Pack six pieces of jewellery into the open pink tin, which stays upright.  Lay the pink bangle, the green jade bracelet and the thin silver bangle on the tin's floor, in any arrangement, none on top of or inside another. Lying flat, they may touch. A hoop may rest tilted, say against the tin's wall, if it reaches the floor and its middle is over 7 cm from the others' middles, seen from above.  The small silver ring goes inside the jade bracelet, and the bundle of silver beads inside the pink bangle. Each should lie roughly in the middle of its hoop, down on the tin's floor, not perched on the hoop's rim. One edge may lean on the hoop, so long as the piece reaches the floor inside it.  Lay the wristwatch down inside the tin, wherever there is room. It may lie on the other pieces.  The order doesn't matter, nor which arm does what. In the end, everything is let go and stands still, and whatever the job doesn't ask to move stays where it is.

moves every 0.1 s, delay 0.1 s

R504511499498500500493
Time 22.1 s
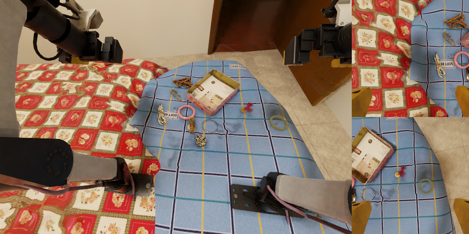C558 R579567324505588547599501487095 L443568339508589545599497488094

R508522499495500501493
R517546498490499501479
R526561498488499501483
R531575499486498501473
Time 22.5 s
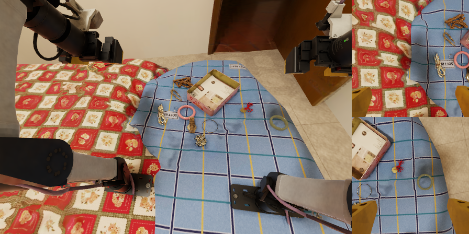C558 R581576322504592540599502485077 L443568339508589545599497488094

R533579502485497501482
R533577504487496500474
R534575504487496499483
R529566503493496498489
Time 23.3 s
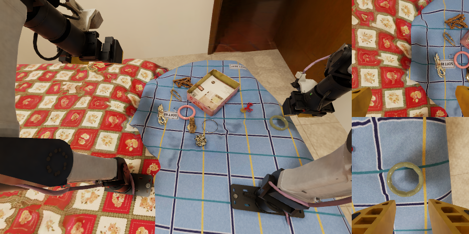C558 R596621320499599513599502486037 L443568339508589545599497488094

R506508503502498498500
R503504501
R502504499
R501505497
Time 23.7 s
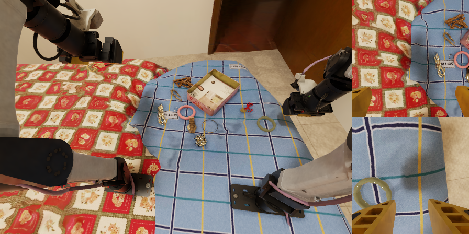C558 R598623322502599517599500488037 L443568339508589545599497488094

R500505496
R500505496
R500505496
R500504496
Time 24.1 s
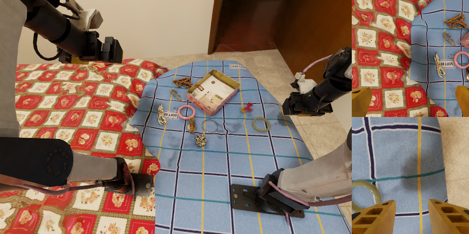C558 R598623322502599517599500488037 L443568339508589545599497488094

R500504496
R500505496
R500505496
R500505496
R490507494
R481510492
R463514490
R451512491
R458514496502502499500
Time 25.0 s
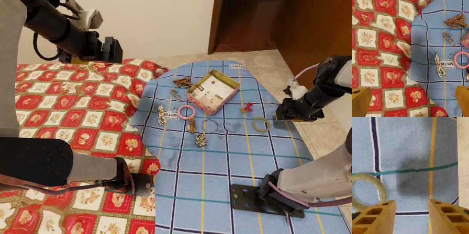C558 R591628318500599513600501490037 L443568339508589545599497488094

R474519499503504499500
R491521503503506499500
R499520504503505499500
R501516505503504499500
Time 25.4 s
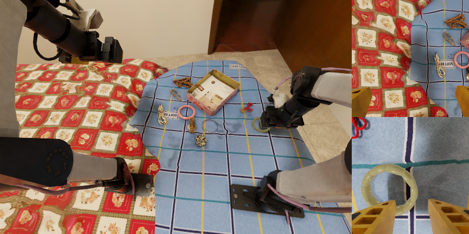C558 R582634316500599513600501490037 L443568339508589545599497488094

R500515504502502499500
R499513501
R499513500
R499509501
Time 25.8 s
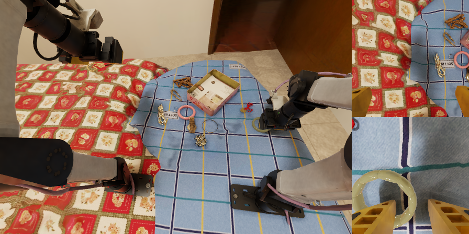C558 R582637316501599515599501489037 L443568339508589545599497488094

R499505502
R499505502500501500463
R499505502500501500463
R498505500499501501484
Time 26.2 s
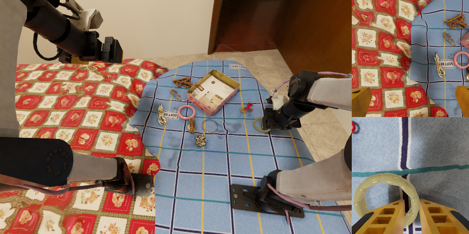C558 R583637317502599516599500488013 L443568339508589545599497488094

R497505499499501501491
R497505499499501501491
R497505499499501501491
R497493500
R497481500
R494460503
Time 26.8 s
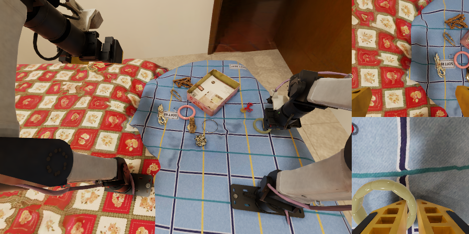C558 R583637317502599516599500488010 L443568339508589545599497488094

R491440509
R474438523501488500491
R457449529499476501491
R442471533496468501491
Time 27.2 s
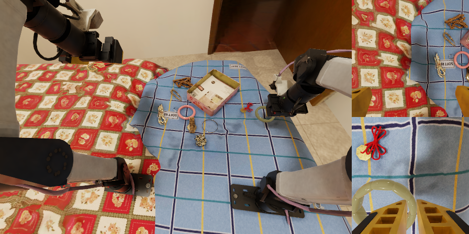C558 R579621324502598520600499495010 L443568339508589545599497488094

R439486534494465502491
R439492537494464501491
R440490541496464501491
R441491543498464501491
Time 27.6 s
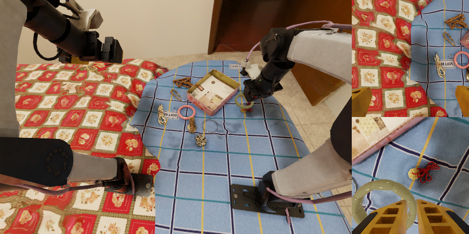C558 R560616338496599515595499531010 L443568339508589545599497488094

R444494540499465502491
R454505530498471502491
R462513522497476501491
R473514513497483501491
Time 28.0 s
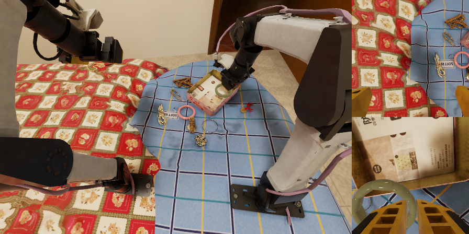C558 R544616352491599514580499560010 L443568339508589545599497488094

R480511509498488501491
R487503505500492502491
R491498504501495502491
R492496504501497502491
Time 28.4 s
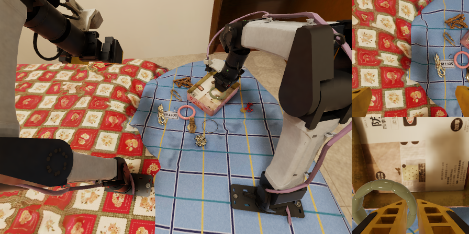C558 R540621354491599509573500568010 L443568339508589545599497488094

R492496503501497502491
R492496503501498503491
R492496503501498503491
R493496503501498502491
R493496502501498502491
R493496502501498502491
R493496502501498502491
R493496502500498502491
R493496502500498502491
R493496502
R494498500
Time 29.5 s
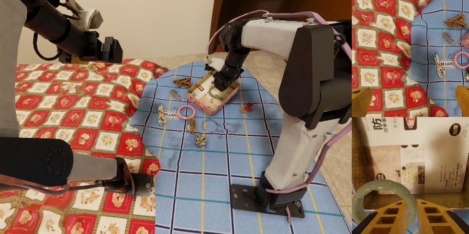C558 R539620355490599511572500569010 L443568339508589545599497488094

R495499499
R496500499
R497500499
R497500499
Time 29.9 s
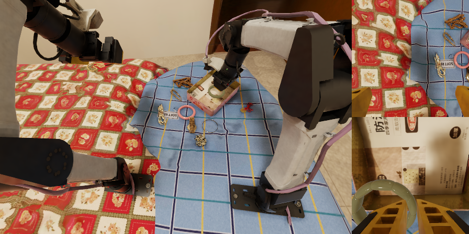C558 R538620355489599511572500570010 L443568339508589545599497488094

R497500499
R497500499
R498500499
hold
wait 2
